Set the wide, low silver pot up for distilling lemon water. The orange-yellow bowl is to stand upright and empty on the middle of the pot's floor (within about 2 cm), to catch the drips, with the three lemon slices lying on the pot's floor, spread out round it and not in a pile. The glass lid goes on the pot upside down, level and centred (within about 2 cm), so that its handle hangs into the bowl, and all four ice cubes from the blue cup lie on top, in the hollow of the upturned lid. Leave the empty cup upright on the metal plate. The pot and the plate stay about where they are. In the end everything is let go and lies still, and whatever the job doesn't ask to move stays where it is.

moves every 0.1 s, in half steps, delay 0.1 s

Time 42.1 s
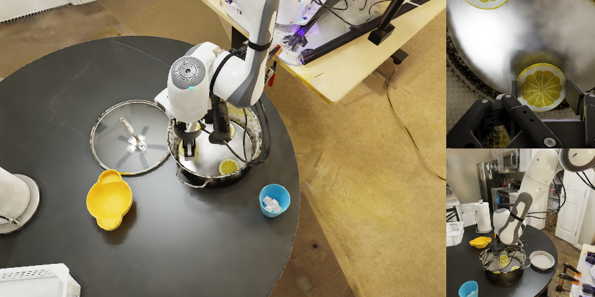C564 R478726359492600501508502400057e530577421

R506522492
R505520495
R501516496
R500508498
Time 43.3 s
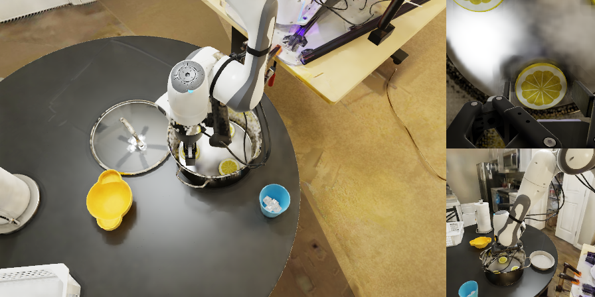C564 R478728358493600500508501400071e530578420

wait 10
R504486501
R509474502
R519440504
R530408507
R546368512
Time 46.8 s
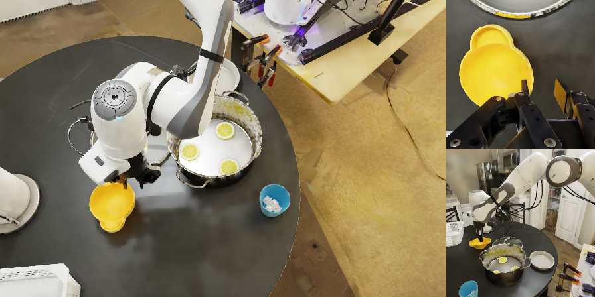C564 R446704322485599495598515508036e515592418

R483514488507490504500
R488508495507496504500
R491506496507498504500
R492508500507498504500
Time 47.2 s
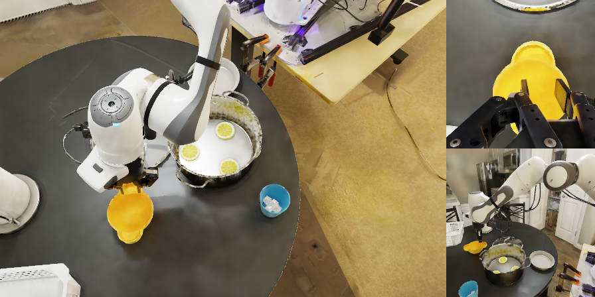C564 R445705320485599495598516512036e514595417

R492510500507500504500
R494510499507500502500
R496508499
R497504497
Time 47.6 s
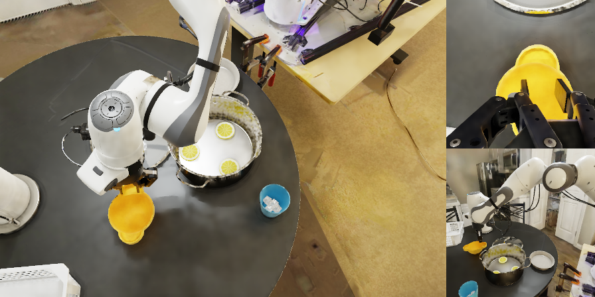C564 R444706321484599498598517514036e514597417

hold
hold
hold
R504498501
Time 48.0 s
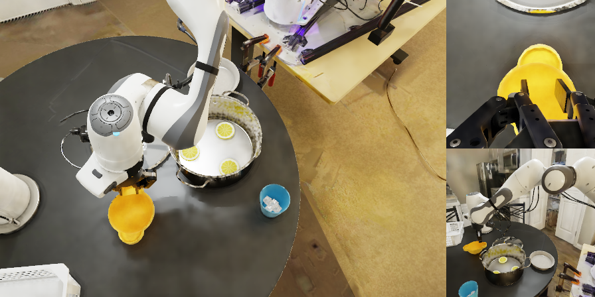C564 R444706320483599498598517513036e513598416

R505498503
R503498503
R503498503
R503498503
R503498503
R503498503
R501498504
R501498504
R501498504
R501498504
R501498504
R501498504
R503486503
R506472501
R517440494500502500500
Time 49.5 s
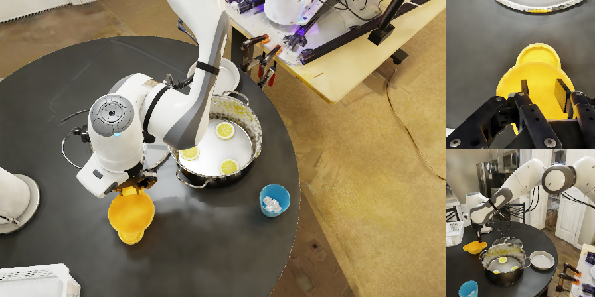C564 R444706320483599498598517513036e514597416

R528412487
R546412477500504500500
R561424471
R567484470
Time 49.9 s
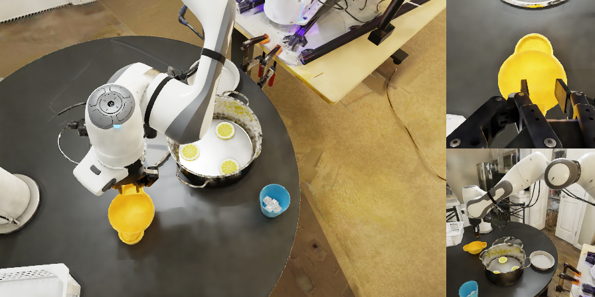C564 R449693316483598498598517511036e517593417

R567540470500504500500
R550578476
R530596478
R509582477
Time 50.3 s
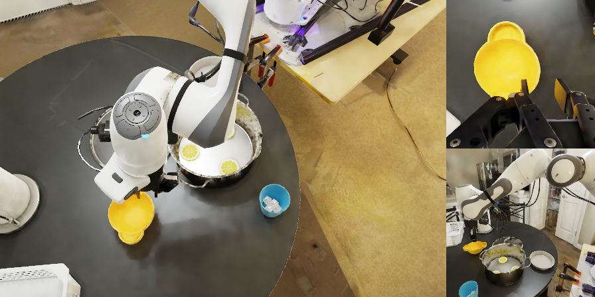C564 R460698314484599501598516510036e520592415

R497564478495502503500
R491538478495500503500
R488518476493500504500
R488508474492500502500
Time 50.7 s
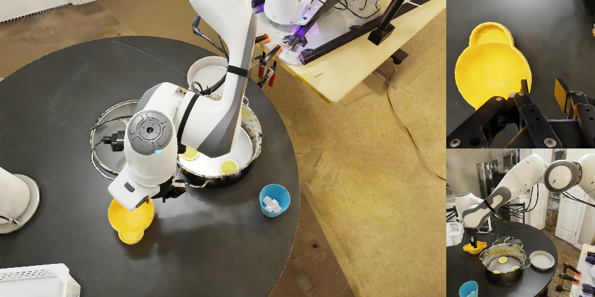C564 R461705314484599502598516509036e521595413

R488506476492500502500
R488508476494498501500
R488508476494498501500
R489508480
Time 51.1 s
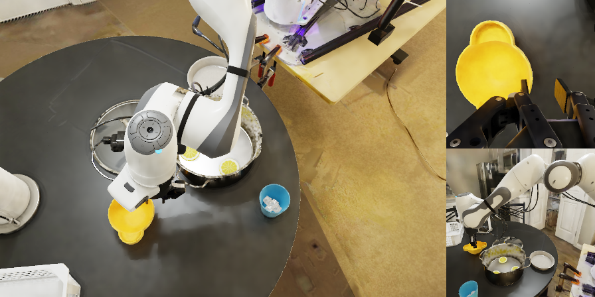C564 R461705313483599500598516509036e520596413

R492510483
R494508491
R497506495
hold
